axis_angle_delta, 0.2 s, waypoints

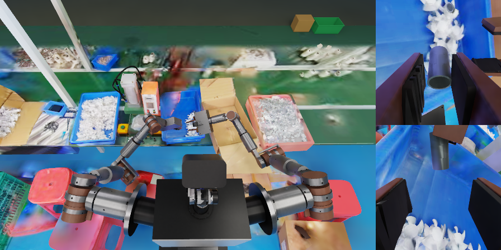R 547 22 141, 8 85 -51, 82 23 52, 44. L 532 99 151, 31 -52 -80, -9 -85 52, 19. Camera -189 49 1273, 55 -1 -84, -1 -100 1

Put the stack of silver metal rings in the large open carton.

right position: -0.2 0.9 -0.1; rotation: -0.92 0.26 -0.30 0.4; gripper: 4.4
left position: -0.1 0.0 -0.1; rotation: 0.01 1.00 -0.03 0.4; gripper: 0.7
